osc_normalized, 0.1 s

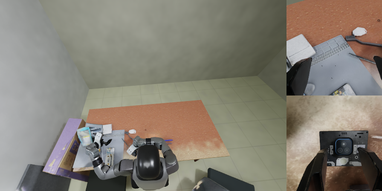R 164 118 24, -19 16 -97, 67 74 -1, 40. L 227 342 178, 70 -42 -58, -46 -88 8, 81. Camera -121 11 1121, 65 2 -76, 0 -100 -3

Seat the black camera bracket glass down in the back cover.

[0.001, -0.004, -0.017, 0.000, 0.000, 0.000, 0.01, 0.000, 0.000, 0.000, 0.000, 0.000, 0.000, -1.00]
